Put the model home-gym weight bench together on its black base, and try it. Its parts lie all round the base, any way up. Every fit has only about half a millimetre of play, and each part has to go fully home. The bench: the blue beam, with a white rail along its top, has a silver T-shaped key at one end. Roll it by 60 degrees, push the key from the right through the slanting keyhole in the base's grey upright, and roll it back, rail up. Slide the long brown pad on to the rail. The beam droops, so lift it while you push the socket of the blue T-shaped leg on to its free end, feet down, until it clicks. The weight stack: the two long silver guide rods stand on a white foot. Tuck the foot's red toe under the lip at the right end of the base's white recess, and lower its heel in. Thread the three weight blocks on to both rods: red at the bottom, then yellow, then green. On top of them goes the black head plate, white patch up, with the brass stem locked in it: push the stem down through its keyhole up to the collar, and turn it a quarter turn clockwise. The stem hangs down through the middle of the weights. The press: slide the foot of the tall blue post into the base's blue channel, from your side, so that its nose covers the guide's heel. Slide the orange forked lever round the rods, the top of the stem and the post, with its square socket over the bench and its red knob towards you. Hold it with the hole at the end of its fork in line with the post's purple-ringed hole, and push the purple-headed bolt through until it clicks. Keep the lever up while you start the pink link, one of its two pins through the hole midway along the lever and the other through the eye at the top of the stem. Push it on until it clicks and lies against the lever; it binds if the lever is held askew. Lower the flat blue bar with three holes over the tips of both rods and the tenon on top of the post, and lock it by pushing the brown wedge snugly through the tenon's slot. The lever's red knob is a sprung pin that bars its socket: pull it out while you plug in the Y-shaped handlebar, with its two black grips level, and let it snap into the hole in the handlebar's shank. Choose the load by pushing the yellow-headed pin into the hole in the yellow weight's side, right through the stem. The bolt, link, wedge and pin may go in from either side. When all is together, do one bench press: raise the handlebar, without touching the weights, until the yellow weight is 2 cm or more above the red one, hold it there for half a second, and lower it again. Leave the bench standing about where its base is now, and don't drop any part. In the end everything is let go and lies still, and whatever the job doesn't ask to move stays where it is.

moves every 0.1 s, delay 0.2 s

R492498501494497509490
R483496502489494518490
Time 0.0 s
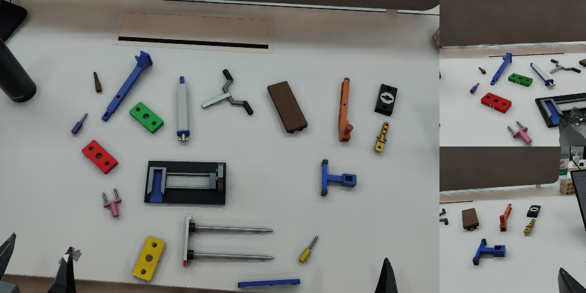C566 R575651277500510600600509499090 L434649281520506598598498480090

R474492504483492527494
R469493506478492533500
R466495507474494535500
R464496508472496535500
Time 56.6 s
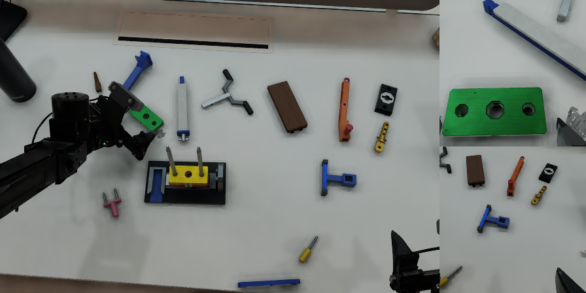C566 R574640285490557581599499513086 L458688356554560559574500433087

L498503503
L499502502
hold
hold
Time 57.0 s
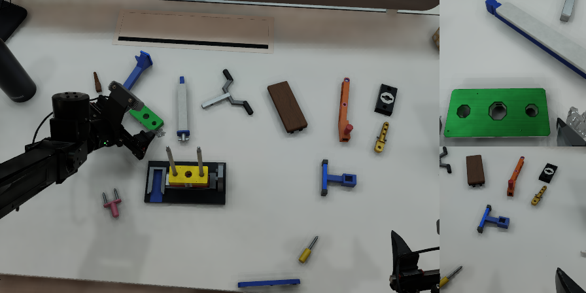C566 R574640285490557581599499513086 L458689356553560559574500433087

hold
hold
L500500500500500499460
L500501500500500499460
L500500500500500500460
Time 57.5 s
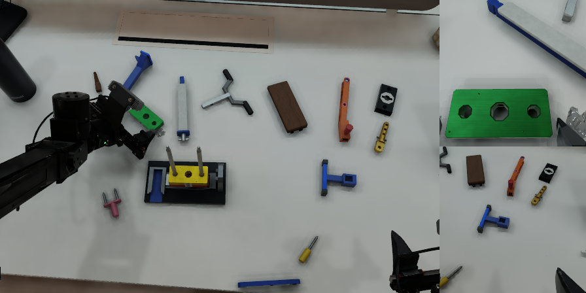C566 R574640285490557581599499513086 L458689357553560560575500434076

L500500499500500500460
L500500499500500500460
hold
hold
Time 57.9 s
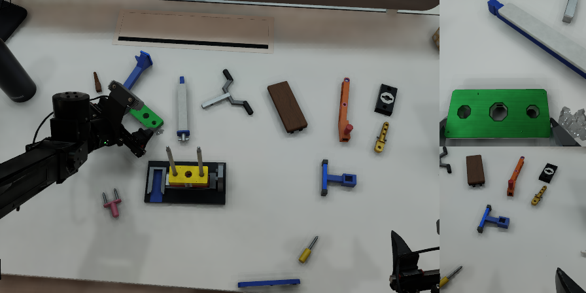C566 R574640285490557581599499513086 L458689357553560560575500434076

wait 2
L502486500499500500490
L505471500498499500490
L516450499496496501490
L526432499496493501490
L534428490495490501490
L534432482493488502490
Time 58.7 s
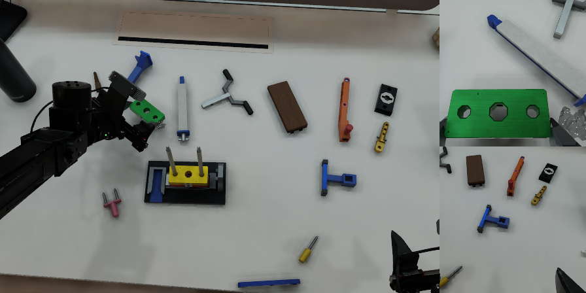C566 R574640285490557581599499513086 L463675356549564559578498437076

L531437473492485502490
L528439467493484502490
L524443458495482503490
L521448451496481503490
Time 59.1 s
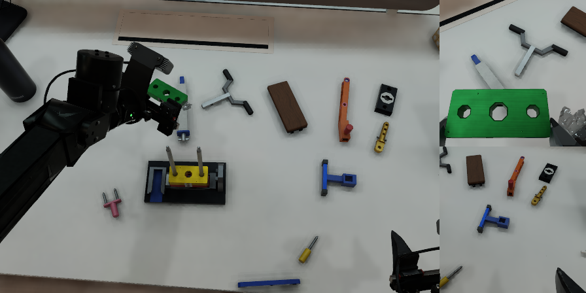C566 R574640285490557581599499513086 L477650347538570560586497449076

L517462440499478503490
L513472434502475502490
L506494435507474501490
L500509440512474499490
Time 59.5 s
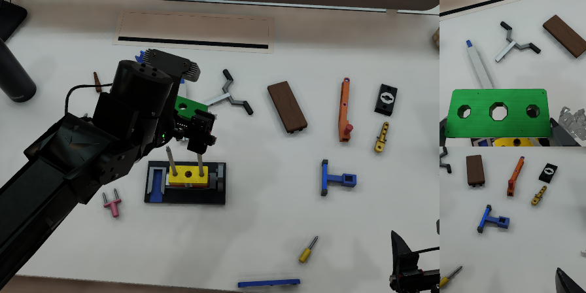C566 R574640285490557581599499513086 L486635324520573565596500471076

L495517467513478497490
L492513492514483496490
L493504505510489496490
L496494505507494498490
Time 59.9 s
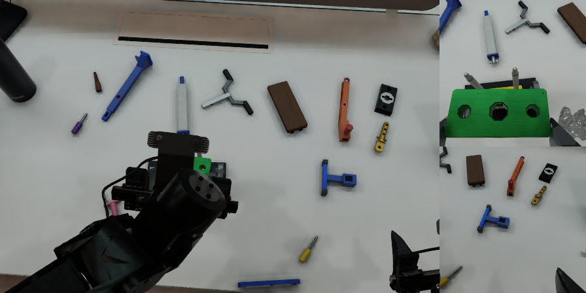C566 R574640285490557581599499513086 L486643307503565576600502494076

L499490504505497498490
L498493503503498499490
L498494502502498500490
L498495502
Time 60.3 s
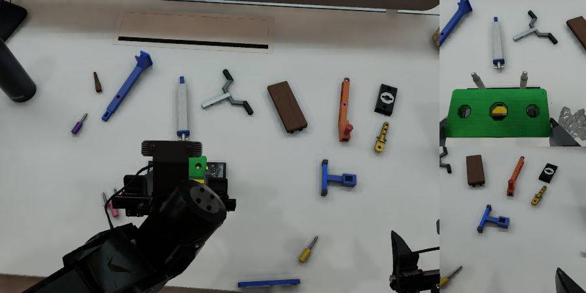C566 R574640285490557581599499513086 L486643308502562578600500497076

L498495502
L499496501
L500497501
hold
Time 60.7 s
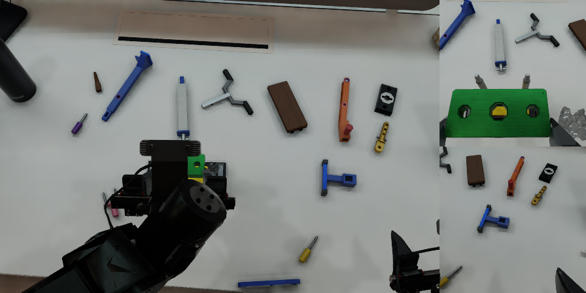C566 R574640285490557581599499513086 L485642308501561579600500499076

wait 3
L500501503
L500501506
L500502508
L501503508
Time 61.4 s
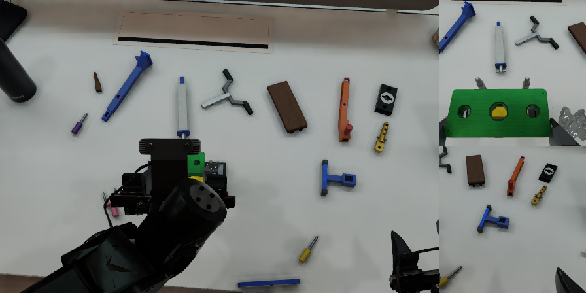C566 R574640285490557581599499513086 L485641309500561580600500499076

L502503508
L503502508
L503503508
L503503508499502499490
